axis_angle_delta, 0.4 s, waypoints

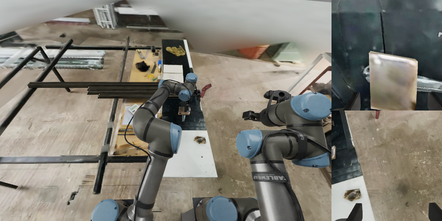R 332 -432 479, 46 -16 -87, -32 -95 1, 88. L 712 -185 124, 0 0 -100, -100 3 0, 88. Camera -41 10 1027, 62 -3 -78, -2 -100 2

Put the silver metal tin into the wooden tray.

right rotation: -0.20 0.96 -0.19 0.1
left position: -0.1 -0.1 -4.6; rotation: 0.09 0.21 -0.97 0.6
